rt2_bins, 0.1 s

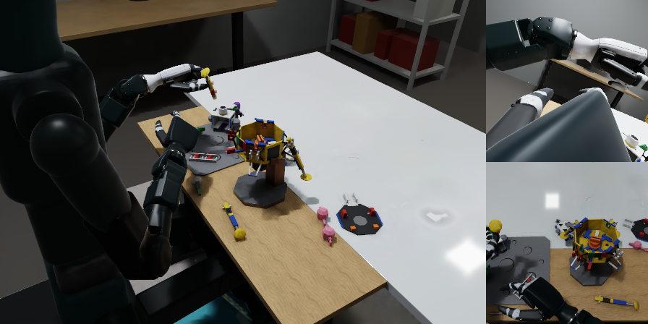R 305 198 175, 1 99 10, 91 -5 41, 34, tips -29 54 215, -22 103 208, -28 67 143, -46 80 131, -69 90 130. L 460 218 238, 72 -68 -13, 65 61 44, 12, tips 9 78 217, 2 112 213, 16 74 153, 34 84 140, 58 94 142. Camera -34 -789 747, 42 69 -58, 85 -52 -1

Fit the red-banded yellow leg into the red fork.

0 129 127 127 127 128 128 145 128 128 128 128 128 128 128 128 128 128 128 128 128 128 128 116 131 132 123 122 131 255 128 128 128 128 128 128 128 128 128 128 128 128 128 128 128
